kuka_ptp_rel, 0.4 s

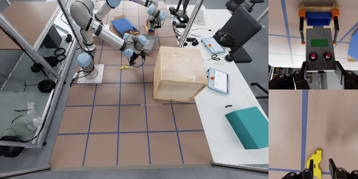R joints 86 -77 114 -108 -94 -10, 420 -291 68, -34 -4 -94, 12 -99 -1, 32. L joints -100 -137 -57 -101 135 57, 704 306 163, -16 75 -64, -98 -21 0, 54. Camera 421 -1124 993, 3 49 -87, 100 -3 2

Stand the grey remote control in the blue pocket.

R: GRIP(32.3)
L: PTP_REL {A1 0.17, A2 -0.04, A3 -1.25, A4 1.45, A5 0.07, A6 0.21}
L: GRIP(13.5)
